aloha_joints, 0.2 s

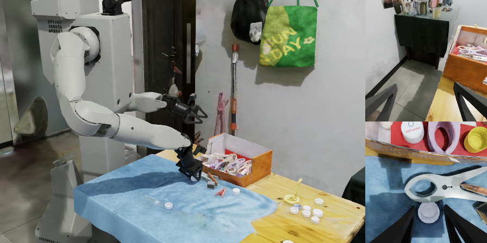R joints -56 -50 91 95 -43 -38 20, 530 -122 17, 15 39 -91, 93 -36 0, 45. L joints -31 3 2 -127 3 25 0, 450 248 155, 95 2 -32, 1 -100 -1, 89. Camera 1060 -1711 889, -32 88 -34, 94 35 0
[-0.534, 0.054, 0.040, -2.215, 0.054, 0.443, -0.009, 0.99, -0.969, -0.873, 1.590, 1.660, -0.759, -0.667, 0.349, 0.50]

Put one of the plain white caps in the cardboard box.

[-0.533, 0.053, 0.035, -2.217, 0.051, 0.446, -0.011, 0.99, -0.971, -0.871, 1.592, 1.659, -0.751, -0.663, 0.356, 0.18]
